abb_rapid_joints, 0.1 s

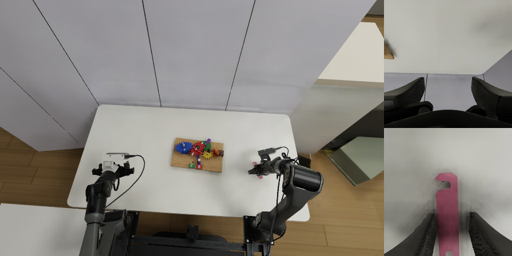R joints -11 101 -33 33 13 -63, 278 -345 13, 25 7 -97, 27 -96 0, 33. L joints 12 42 -24 -8 34 12, 220 325 190, 69 4 -72, -6 100 1, 71. Camera -95 6 1091, 49 0 -87, 3 -100 1
T_ROB_R: MoveAbsJ [-11.1,101.3,-33.2,33.4,13.1,-62.6], vmax, fine, tool0;
T_ROB_R: g_MoveTo 32.7;
T_ROB_L: MoveAbsJ [12.0,41.8,-24.2,-7.7,33.6,11.6], vmax, fine, tool0;
T_ROB_L: g_MoveTo 71.4;

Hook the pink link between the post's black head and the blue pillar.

T_ROB_R: MoveAbsJ [-10.4,101.4,-33.1,32.2,13.2,-61.4], vmax, fine, tool0;
T_ROB_R: g_MoveTo 0.0;
T_ROB_L: g_MoveTo 71.6;
